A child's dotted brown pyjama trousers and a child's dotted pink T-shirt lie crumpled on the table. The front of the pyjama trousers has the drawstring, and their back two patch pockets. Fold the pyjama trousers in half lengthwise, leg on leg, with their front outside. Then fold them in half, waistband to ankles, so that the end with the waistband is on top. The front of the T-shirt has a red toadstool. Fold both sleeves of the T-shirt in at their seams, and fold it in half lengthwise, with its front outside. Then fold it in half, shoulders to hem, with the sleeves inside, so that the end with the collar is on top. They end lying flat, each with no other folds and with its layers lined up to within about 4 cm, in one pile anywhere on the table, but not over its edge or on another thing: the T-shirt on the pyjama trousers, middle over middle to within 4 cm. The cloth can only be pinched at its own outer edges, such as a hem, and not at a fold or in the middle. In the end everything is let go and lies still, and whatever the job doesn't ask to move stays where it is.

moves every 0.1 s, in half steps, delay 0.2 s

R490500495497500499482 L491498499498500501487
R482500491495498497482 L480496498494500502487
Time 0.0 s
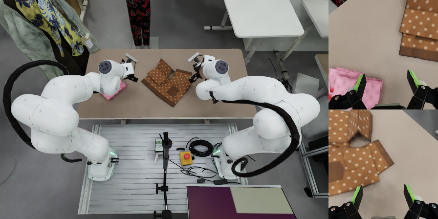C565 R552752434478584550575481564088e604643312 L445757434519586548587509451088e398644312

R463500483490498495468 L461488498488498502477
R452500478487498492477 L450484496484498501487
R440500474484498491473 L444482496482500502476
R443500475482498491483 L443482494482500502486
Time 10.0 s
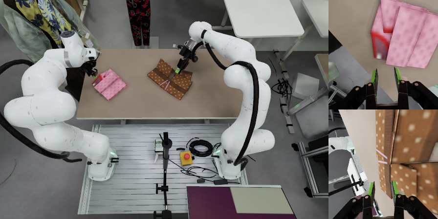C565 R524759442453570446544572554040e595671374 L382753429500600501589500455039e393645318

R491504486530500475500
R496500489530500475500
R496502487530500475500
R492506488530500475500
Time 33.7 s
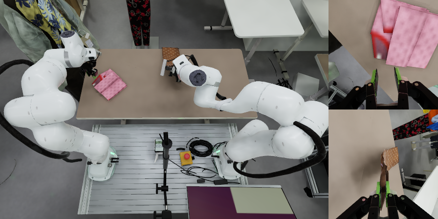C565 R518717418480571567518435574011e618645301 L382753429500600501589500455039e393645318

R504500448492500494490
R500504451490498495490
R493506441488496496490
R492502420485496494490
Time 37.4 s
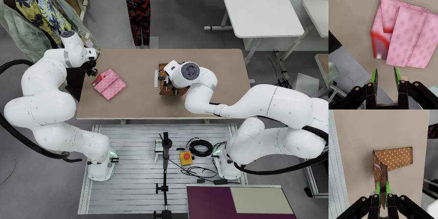C565 R511717396484590540498459591011e621645305 L382753429500600501589500455039e393645318

R479500568490496495490
R479500568490498495490
R479500564489500493490
R481498568487502494490
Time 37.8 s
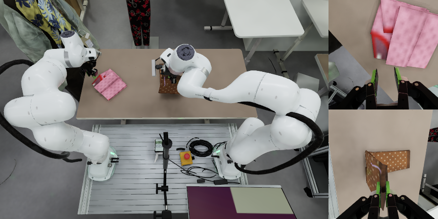C565 R507718412486594532493466594011e608644316 L382753429500600501589500455039e393645318

R479502568487502494490
R479506568489500493490
R481514568491500492490
R482518565489500493490
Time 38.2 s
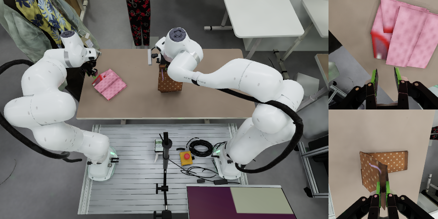C565 R504718424490596525493474596011e597645325 L382753429500600501589500455039e393645318

R484524565489500493490
R482524567491500492490
R482526565491500492490
R481526563491498492490
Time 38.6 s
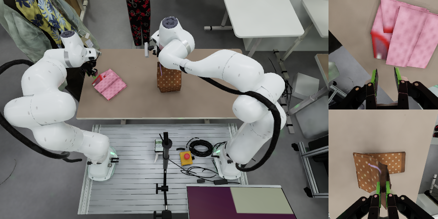C565 R501724439495598518492482598011e583650337 L382753429500600501589500455039e393645318

R487530561494498496490
R488536559497500497490
R493544553
R493548553
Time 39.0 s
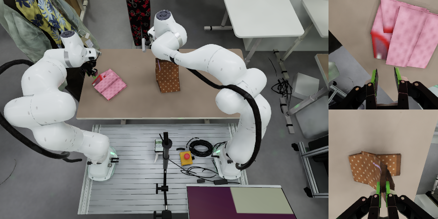C565 R498729450498599514490486598011e574657346 L382753429500600501589500455039e393645318

R493550553
R493548555
R494550551
R493554547
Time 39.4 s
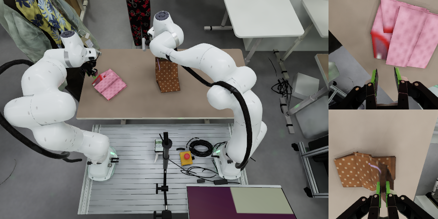C565 R497741462498599514490486599011e568665355 L382753429500600501589500455039e393645318

R494558538
R493562536
R494564534
R494564534
